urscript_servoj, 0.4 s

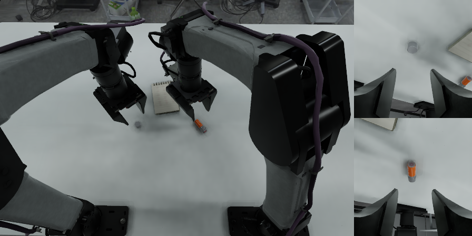R joints 31 123 99 -75 1 -5, 292 -60 65, -13 -9 -99, 58 -81 0, 53. L joints -13 102 73 -61 0 -54, 279 135 69, -2 0 -100, 65 -76 -1, 52. Camera 56 -1 555, 40 1 -92, 1 -100 -1
servoj([0.5406, 2.1434, 1.7230, -1.3103, 0.0097, -0.0794]) # right
rq_move(101) # right
servoj([-0.2253, 1.7811, 1.2663, -1.0717, 0.0012, -0.9389]) # left
rq_move(101) # left

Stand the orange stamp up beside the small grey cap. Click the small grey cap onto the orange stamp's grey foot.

servoj([0.5464, 2.1312, 1.6460, -1.2413, 0.0118, -0.0747]) # right
rq_move(103) # right
servoj([-0.2315, 1.7932, 1.2138, -1.0045, -0.0037, -0.9451]) # left
rq_move(104) # left
